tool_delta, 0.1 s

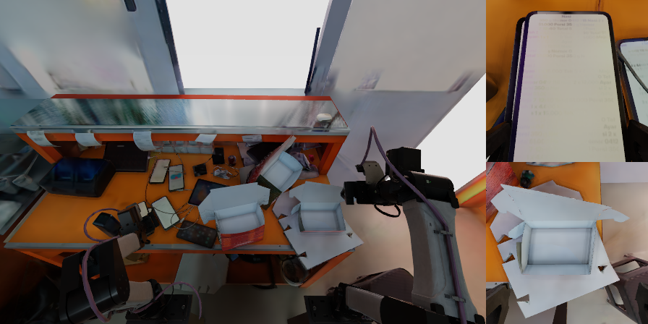R 375 535 345, 0 87 50, 100 0 -1, 90. L -445 797 368, -38 71 59, 84 -1 55, 80. Camera 846, 0 74 67, 100 0 0

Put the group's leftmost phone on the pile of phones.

R500500500 L502496499504501498509
